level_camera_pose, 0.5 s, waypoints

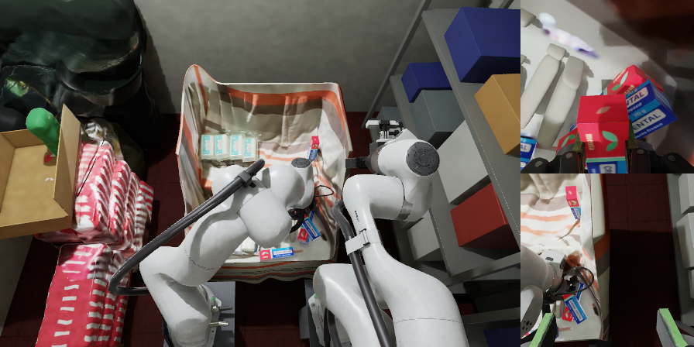R 338 833 494, 1 87 49, 100 -2 2, 91. L 203 1289 486, 13 96 -25, 87 1 49, 35. Camera 1240, 1 88 48, 100 -1 0
R584708374501587549600498502091 L551822372513596475587501549035

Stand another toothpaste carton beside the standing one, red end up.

L550821372513596475587502549000
